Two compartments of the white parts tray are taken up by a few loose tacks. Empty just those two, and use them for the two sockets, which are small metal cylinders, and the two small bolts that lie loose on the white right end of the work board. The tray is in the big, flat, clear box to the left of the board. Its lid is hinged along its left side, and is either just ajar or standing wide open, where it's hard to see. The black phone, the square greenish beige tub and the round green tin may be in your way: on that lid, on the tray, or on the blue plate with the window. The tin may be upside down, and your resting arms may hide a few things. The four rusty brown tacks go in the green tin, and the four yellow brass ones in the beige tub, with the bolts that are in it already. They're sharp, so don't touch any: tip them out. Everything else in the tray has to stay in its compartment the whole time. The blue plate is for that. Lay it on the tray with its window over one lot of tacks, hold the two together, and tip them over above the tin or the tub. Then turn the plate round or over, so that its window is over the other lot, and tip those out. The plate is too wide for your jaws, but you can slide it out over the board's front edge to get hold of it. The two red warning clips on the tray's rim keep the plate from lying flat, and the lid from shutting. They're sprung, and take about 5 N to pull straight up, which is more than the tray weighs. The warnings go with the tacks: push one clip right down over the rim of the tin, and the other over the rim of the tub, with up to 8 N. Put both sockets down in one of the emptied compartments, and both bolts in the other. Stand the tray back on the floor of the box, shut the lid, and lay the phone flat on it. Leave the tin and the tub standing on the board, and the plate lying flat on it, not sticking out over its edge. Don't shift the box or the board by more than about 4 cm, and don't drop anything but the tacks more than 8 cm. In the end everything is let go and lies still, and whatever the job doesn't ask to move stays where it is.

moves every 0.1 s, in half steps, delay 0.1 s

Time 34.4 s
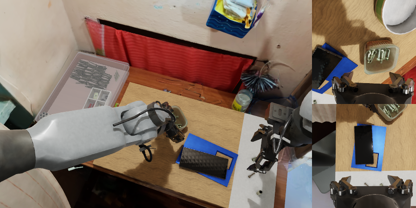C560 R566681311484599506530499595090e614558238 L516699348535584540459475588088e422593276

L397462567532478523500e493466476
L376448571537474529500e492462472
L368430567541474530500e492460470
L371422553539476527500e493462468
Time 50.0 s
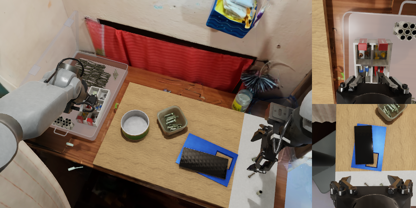C560 R566681311484599506530499595090e614558238 L437720376507596529403500525026e423598279

L500500498500500500474
L500500500500500500484
hold
hold
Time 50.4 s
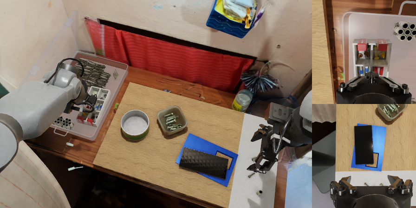C560 R566681311484599506530499595090e614558238 L437720376507596529403500525004e423598279

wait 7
L500462498
L500426498
L512414482502486498497
L526430459502472498497
L539468435500468500497
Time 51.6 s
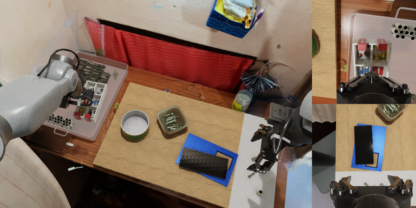C560 R566681311484599506530499595090e614558238 L437707373505595529401500517004e422590274

L542490432500468500497
L530502449498482500497
L529500451498480500497
L531496445500468500497
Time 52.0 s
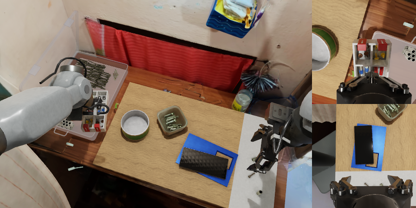C560 R566681311484599506530499595090e614558238 L443705362499596529400500496004e423582269

L529498453500480500497e485494486
L529500451500480500497e476502487
L531500443500468500497
L535500453498482500497
